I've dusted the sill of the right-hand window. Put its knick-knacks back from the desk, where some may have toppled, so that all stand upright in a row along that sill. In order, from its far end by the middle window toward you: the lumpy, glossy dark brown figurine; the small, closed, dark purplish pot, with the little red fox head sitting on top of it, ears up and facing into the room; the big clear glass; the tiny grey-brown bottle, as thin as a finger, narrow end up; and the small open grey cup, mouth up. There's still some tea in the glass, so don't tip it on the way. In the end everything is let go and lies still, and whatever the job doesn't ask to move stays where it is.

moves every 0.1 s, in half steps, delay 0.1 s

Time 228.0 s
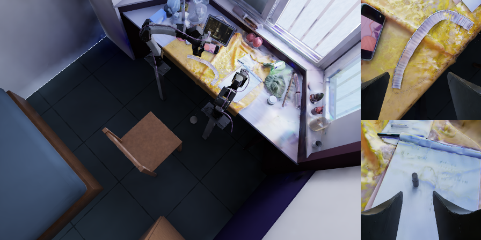C573 R625896456554538576581500442045 L547859497571570498494503400086

hold
hold
hold
hold
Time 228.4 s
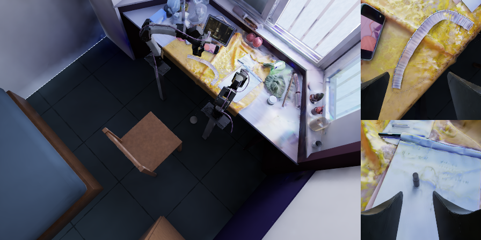C573 R625896456553537576582500443045 L547859497571570498494503400086

hold
hold
R502506505
R505512512
R510528524
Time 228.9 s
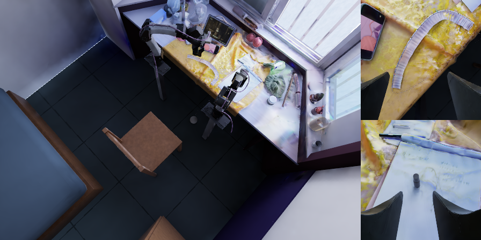C573 R625896457553537576582500443045 L547859497571570498494503400086

R514538533
R519542536
R526534541
R528514540
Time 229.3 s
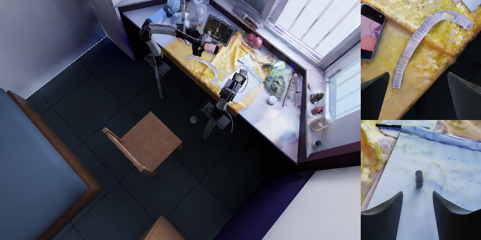C573 R626905460551540576583500444045 L547859497571570498494503400086

R526502537504504497500
R521490528505504496500
R520484522506504497500
R518480517506504497477
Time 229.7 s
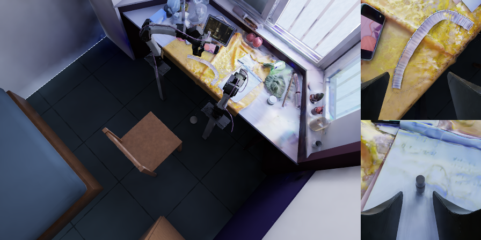C573 R627909463550541576583500445045 L547859497571570498494503400086

R518480517506504497477
R518478517506504497488
R518478517506504497500
R514484512505504496500
